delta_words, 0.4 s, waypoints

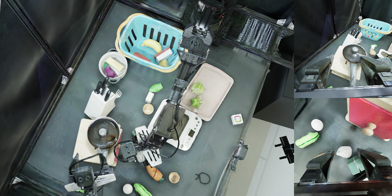R -25 1212 108, -38 89 -27, -39 11 91, 62. L -189 1028 96, -19 37 91, 98 -3 22, 62. Camera 1250, 0 96 27, 100 0 0

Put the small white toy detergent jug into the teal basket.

R up 12 near 3 tipnear 1 close 57 L right 0 tipaway 0
